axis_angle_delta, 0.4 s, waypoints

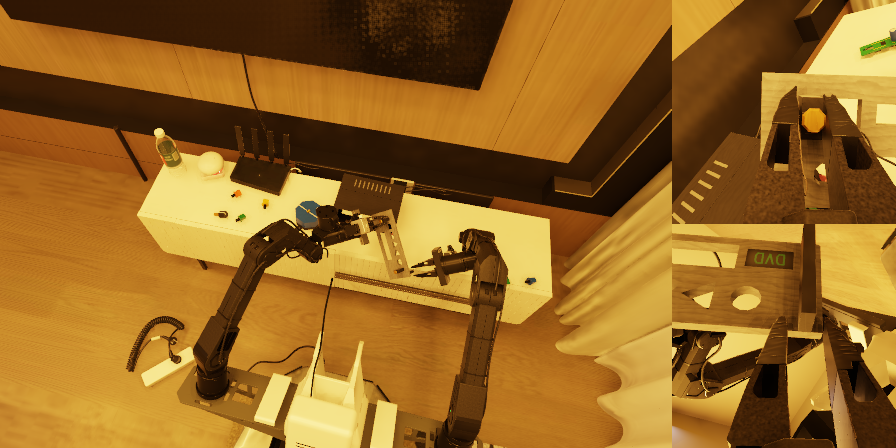R 383 -166 124, -18 84 -52, -71 -47 -52, 17. L 486 -35 195, 52 -85 3, -74 -47 -47, 10. Camera -202 -51 1320, 49 12 -86, 24 -97 1

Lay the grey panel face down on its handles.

right position: 1.5 -5.7 -0.2; rotation: -0.29 -0.91 0.31 21.7; gripper: 1.8
left position: -0.3 3.8 -2.6; rotation: 0.17 0.85 0.49 25.0; gripper: 0.0
